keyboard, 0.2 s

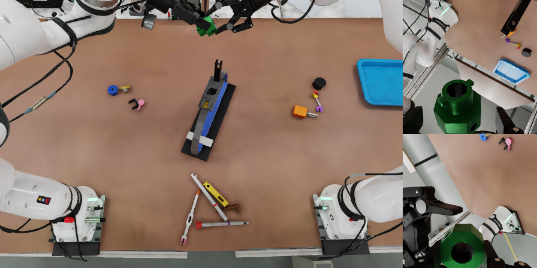R 34 524 543, -84 46 -28, 53 74 -41, 51. L 21 526 543, 87 42 -24, -1 50 86, 85. Camera 1046, 0 93 36, 100 0 0

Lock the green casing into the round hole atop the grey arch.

R> x40
